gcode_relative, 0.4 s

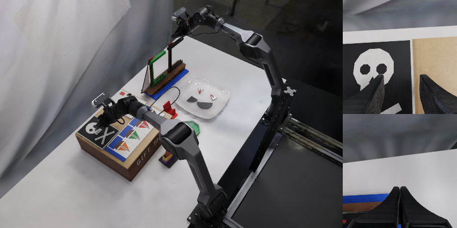R 589 -314 235, 62 -8 -78, -13 -99 -1, 0. L 561 267 164, 63 12 -76, 3 -99 -12, 39. Camera -109 693 1158, 36 -49 -79, -81 -59 0

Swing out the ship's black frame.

T1 G91 G1 X-44.5 Y4.2 Z-10.4 A0.0 B-0.1 C0.0 S0.0
T2 G91 G1 X-0.2 Y0.1 Z0.1 A0.0 B0.0 C0.0 S38.0
